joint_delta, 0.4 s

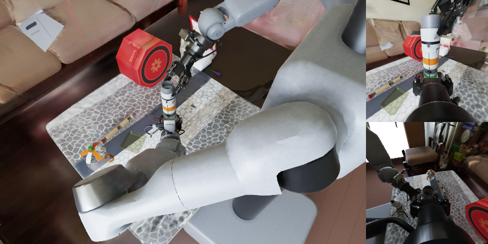R joints 24 39 -79 104 65 -25 -18, 463 -14 303, 19 63 -75, 95 -30 -1, 56. L joints 4 -49 87 -94 -64 -17 -20, 460 -14 154, 58 -67 -46, -75 -66 0, 56. Camera 28 449 992, 36 -46 -82, -79 -62 0

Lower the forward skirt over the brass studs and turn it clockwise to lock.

R499497501503501498503459 L502500500502503495499520
